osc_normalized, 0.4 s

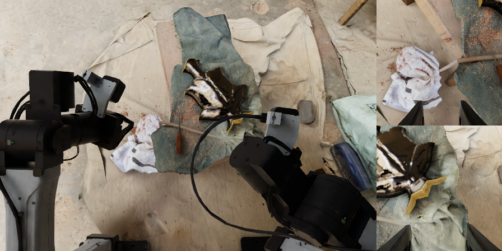R 215 -133 363, 76 -1 -65, -11 -99 -11, 46. L 269 151 341, 43 -43 -79, -44 -87 23, 32. Camera 21 8 903, 39 0 -92, -3 -100 -1

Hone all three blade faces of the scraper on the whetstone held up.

[0.284, -0.480, -0.092, -0.039, -0.061, -0.162, -0.20, -0.118, -0.216, 0.017, 0.125, -0.062, 0.216, 0.36]
